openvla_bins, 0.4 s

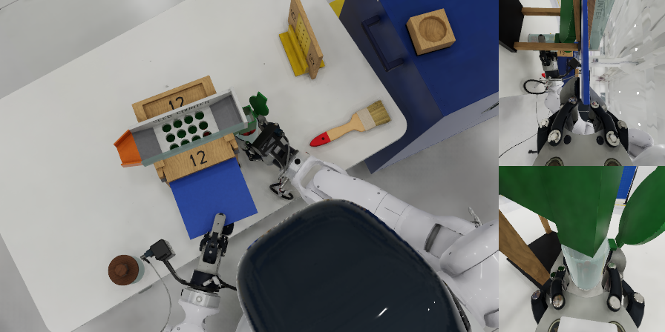R -16 -93 1276, -78 -59 20, 62 -77 16, 63. L -58 105 1099, 23 -96 18, -1 -19 -98, 4. Camera 1314, 0 -19 -98

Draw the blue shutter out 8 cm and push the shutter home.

128 128 128 128 128 128 49 129 129 126 129 129 128 0
